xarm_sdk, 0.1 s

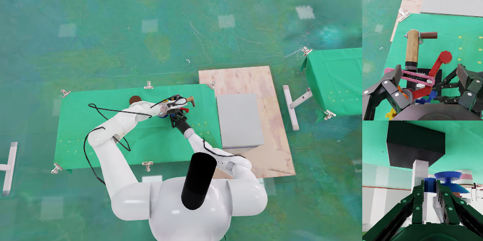R 506 65 108, 70 41 -58, -51 86 -2, 22. L 523 2 238, 36 -50 -79, -93 -29 -24, 96. Camera 55 30 1415, 30 -1 -95, -3 -100 0
right.set_servo_cartesian([506.0, 65.3, 108.4, -178.5, 54.3, -147.9])
right.set_gripper_position(196)
left.set_servo_cartesian([522.9, 1.6, 237.7, -163.3, -34.8, -82.0])
left.set_gripper_position(850)

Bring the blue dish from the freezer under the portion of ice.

right.set_servo_cartesian([506.1, 65.8, 104.4, -178.4, 54.4, -147.7])
right.set_gripper_position(0)
left.set_servo_cartesian([522.7, 1.5, 237.7, -163.4, -34.8, -82.0])
left.set_gripper_position(848)
